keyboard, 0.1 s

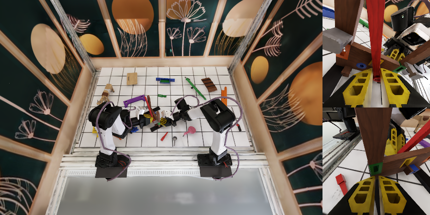R -9 907 414, -88 43 -19, -22 -1 98, 5. L -80 894 445, 91 22 35, 42 -50 -76, 12. Camera 951, -1 86 51, 100 1 0

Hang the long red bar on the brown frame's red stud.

R> x1 L> d1 x12
